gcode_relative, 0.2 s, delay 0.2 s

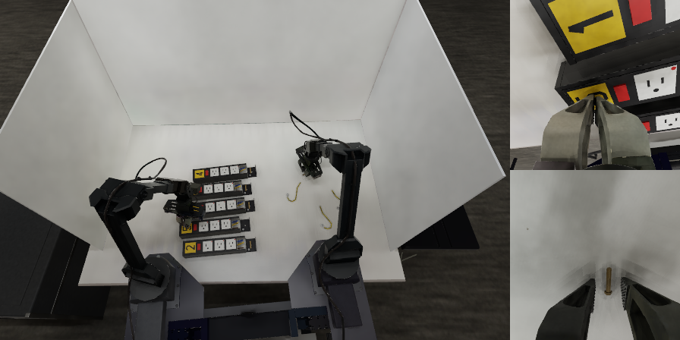R 406 -289 16, -1 1 -100, -95 -33 1, 21. L 204 215 57, -32 11 -94, -33 -94 0, 0. Camera -155 -35 1071, 49 -3 -87, -10 -99 -2

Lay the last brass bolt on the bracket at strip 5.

T1 G91 G1 X0.0 Y0.4 Z0.3 A0.0 B0.0 C0.0 S22.0
T2 G91 G1 X-0.6 Y0.6 Z0.0
